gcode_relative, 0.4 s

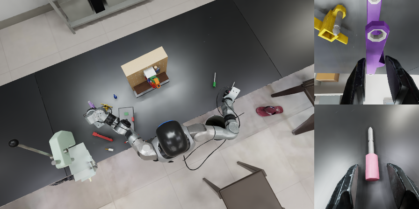R 138 -515 9, 50 -66 -56, -80 -60 -1, 37. L 372 349 88, 48 11 -87, -16 99 3, 23. Camera 17 69 1189, 20 -8 -98, -41 -91 -1

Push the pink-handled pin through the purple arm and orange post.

T1 G91 G1 X1.2 Y-0.2 Z0.1 A-0.2 B-0.6 C0.2 S4.0
T2 G91 G1 X-0.4 Y-0.6 Z0.2 A0.1 B-0.1 C0.1 S11.2
